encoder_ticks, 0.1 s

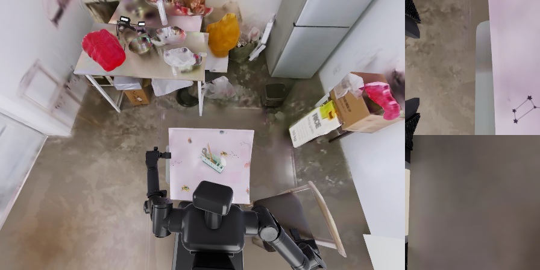R joints 50 -43 -7 -59 -17 21 38, -208 -589 371, -24 11 -96, 9 -99 -13, 82. L joints -26 26 -179 56 103 -6 -64, 453 465 528, 24 20 -95, -96 -6 -26, 82. Camera 30 36 1889, 43 3 -90, 4 -100 -1
2622,1564,1964,1382,1855,2286,2481,82,1747,2344,8,2686,3217,1978,1317,82

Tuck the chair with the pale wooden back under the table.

2627,1561,1951,1335,1844,2324,2472,82,1747,2344,8,2686,3217,1978,1317,82
